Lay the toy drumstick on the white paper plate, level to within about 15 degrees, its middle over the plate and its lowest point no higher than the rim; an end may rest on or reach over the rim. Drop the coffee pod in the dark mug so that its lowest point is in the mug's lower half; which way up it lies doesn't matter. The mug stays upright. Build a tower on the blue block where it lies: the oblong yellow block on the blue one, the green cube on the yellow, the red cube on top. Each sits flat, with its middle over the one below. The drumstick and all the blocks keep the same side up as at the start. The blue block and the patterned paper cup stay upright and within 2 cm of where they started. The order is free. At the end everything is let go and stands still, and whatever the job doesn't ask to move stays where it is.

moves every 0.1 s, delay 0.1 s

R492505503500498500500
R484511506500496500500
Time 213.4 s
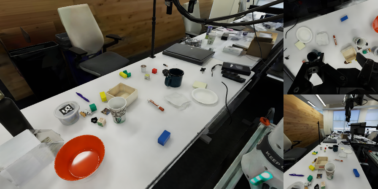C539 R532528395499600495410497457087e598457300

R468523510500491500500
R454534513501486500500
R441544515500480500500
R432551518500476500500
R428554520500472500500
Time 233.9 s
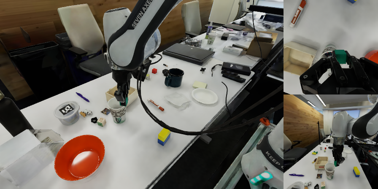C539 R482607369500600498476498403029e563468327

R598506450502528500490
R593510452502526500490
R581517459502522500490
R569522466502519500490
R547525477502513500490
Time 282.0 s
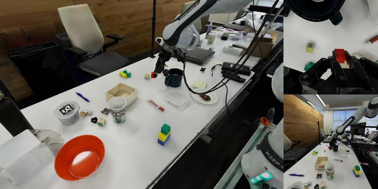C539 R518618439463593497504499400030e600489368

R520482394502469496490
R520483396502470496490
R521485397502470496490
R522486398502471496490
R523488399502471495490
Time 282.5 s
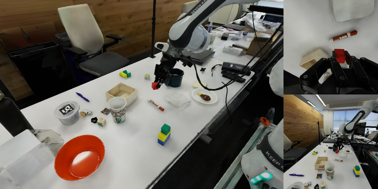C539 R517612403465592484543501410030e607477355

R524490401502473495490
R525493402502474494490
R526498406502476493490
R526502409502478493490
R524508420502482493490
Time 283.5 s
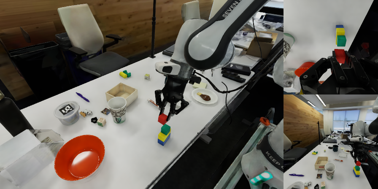C539 R520610349476593471579501438030e610466338

R511517499502500497490
R510512501502501497490
R508508501502501497490
R508507501502501497490
R508507501502500497490
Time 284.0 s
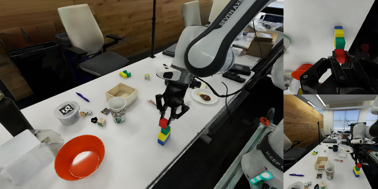C539 R521614348476593472579501439030e606466339

R508507501502500497490
R507506501502500497490
R505504501
R503502501
hold
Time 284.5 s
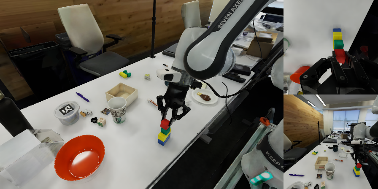C539 R523615348479594473579500439030e604466338

hold
R499499499
R498499499
R498499499
R498499499
R498499499
R498499499
R498499499
R498499499
R498499499
hold
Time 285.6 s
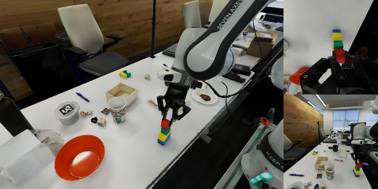C539 R523615348479594474579500439030e604465338

hold
hold
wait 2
R502503503
R504505505500501500490
R503506504
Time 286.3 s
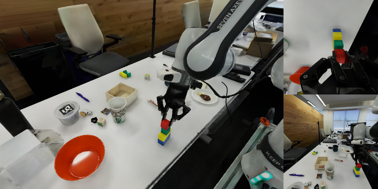C539 R523616348479594473579500439030e604466339

R501505503
R500503501
hold
hold
hold
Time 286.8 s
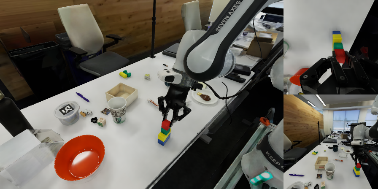C539 R524617349479594473578500438030e603466340

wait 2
R499501501
R500502500
R500501500500500500538
R500500500500500500538
R501500500500500500538
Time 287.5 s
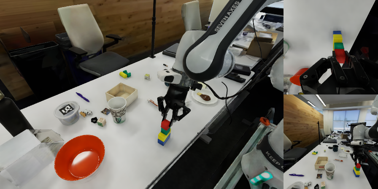C539 R523617349478594473579500438038e603466340

R501500500500500500530
R502494500500500500521
R502487499500500500512
R504470498
R507457496
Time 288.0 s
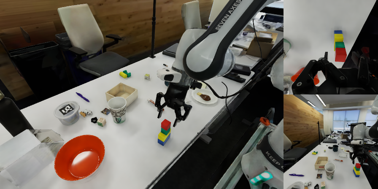C539 R522614349478594474579502439067e607466337

R508448496498501498520
R507442498499502499520
R506446499499502500517
R504450500500502500508
R505461501
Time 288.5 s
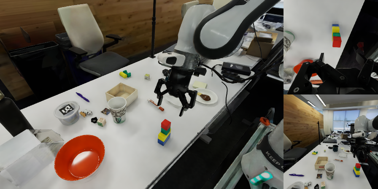C539 R523599348479594472580500440088e621465329

R505471502
R506483503501502498500
R507491504501502497500
R508495505502502496500
R509497505502502496500
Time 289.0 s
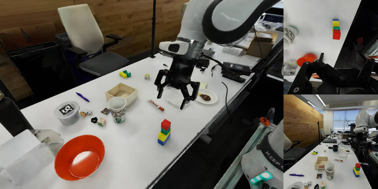C539 R522591347476593471579502439087e631469326

R509497506502502496500
R508497506502502496500
R507497505502501497500
R504498503
R502499502
